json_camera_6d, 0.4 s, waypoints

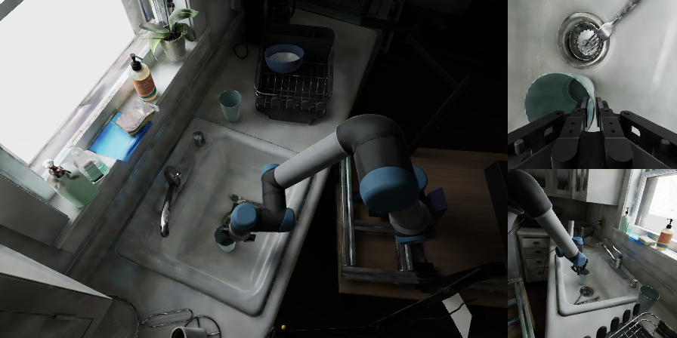R -65 259 1220, -13 42 90, 96 28 1, 10. Camera 1142, 0 -45 -89
{"arm": {"position": [-0.065, 0.259, 1.220], "rotation": [0.246, -0.863, 0.440, 0.960, 0.279, 0.009], "gripper": 0.010}}

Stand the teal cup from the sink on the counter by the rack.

{"arm": {"position": [-0.065, 0.259, 1.223], "rotation": [0.253, -0.863, 0.438, 0.959, 0.283, 0.003], "gripper": 0.000}}
